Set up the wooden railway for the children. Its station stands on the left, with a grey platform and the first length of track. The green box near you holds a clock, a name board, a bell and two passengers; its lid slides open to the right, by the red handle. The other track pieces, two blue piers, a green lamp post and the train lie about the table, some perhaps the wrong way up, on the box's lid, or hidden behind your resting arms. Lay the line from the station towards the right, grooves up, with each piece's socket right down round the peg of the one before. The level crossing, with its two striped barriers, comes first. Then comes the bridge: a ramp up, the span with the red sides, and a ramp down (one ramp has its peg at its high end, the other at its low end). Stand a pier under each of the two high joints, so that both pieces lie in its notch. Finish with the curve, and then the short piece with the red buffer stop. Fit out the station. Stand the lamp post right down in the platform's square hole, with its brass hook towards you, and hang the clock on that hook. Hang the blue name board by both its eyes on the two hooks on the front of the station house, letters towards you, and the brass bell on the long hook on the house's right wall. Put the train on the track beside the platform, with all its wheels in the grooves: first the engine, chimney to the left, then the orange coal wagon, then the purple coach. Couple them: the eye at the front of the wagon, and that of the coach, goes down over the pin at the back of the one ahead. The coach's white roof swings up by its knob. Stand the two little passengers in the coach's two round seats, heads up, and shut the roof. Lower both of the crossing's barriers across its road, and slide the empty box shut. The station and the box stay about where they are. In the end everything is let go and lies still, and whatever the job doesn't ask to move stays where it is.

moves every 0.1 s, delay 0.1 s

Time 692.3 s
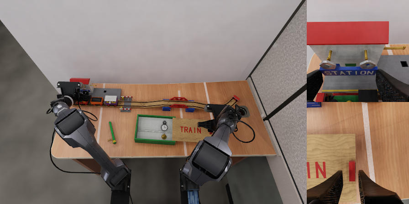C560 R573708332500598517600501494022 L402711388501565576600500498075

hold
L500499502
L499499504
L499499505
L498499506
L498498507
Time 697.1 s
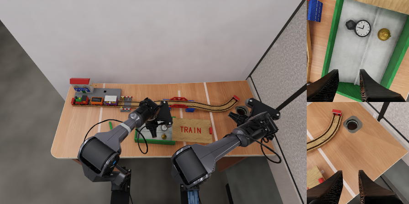C560 R598675324526589538582501442022 L502705339501598518520518404029

L546508473488517515500
L535514476488513516500
L518512485492507511500
L505507492496503506500
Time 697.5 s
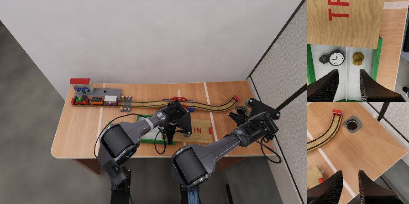C560 R598675324526589538582501442022 L518707331489599507499507400029

L498502497498501503500
L497501499
L497501498
L497502498
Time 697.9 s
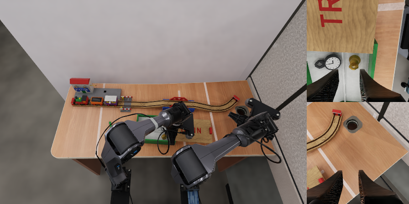C560 R598675324526589538582501442022 L519708330487599506498505400029

L497501499
L498501499
L498501499
hold
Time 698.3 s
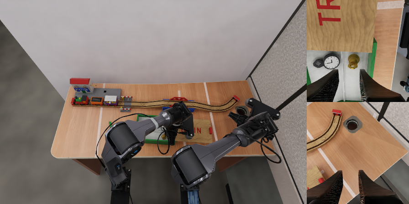C560 R598675324526589538582501442022 L519708330486599505498505400029

hold
L496512500498500503500
L492523500496500506500
L490533500496500506500
L491536502498500504500
L495530504
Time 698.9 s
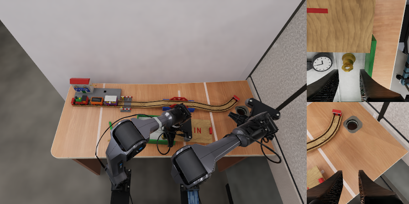C560 R598675324526589538582501442022 L516715328478598500498499400029

L498523505
L499515503
L500509502
L502504503
